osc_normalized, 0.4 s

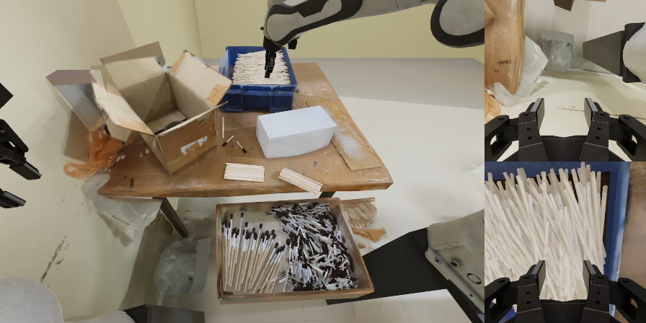R 777 -148 161, 24 0 -97, -94 26 -23, 42. L 246 471 287, 0 0 -100, -100 6 0, 46. Camera -5 150 561, 61 -15 -78, -23 -97 0

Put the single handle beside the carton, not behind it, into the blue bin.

[-0.234, 0.257, 0.024, 0.185, 0.011, -0.083, 0.02, 0.000, 0.000, 0.000, 0.000, 0.000, 0.000, -0.08]
